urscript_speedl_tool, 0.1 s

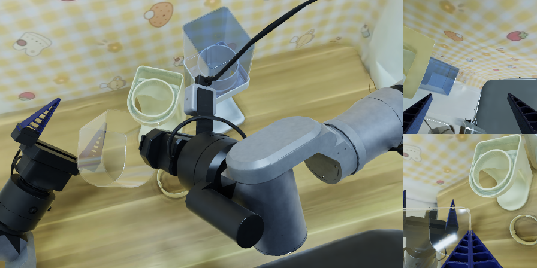R -81 599 217, -53 66 53, 80 59 7, 2. L -222 629 278, 52 -27 81, -59 -80 11, 103. Camera 867, 0 93 36, 100 0 0

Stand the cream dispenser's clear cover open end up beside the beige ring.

speedl(in_tool([-0.083, 0.051, -0.015, -0.13, -0.16, -0.31]), a=5) # right
rq_move(255) # right
speedl(in_tool([-0.004, 0.002, 0.041, 0.25, -0.08, 0.12]), a=5) # left
rq_move(0) # left
